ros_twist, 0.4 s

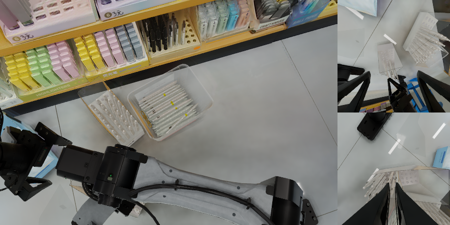R 189 113 157, -15 28 -95, 78 62 6, 14. L 299 212 201, -6 -40 -91, 68 -69 26, 98. Camera 150 -3 792, 30 -10 -95, -30 -95 0

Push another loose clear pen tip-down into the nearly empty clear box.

right_twist: {linear: {x: 0.000, y: 0.001, z: 0.001}, angular: {x: 0.01, y: 0.00, z: 0.00}}
right_gripper: {position: 0.013}
left_twist: {linear: {x: 0.000, y: 0.000, z: 0.000}, angular: {x: 0.00, y: 0.00, z: 0.00}}
left_gripper: {position: 0.098}
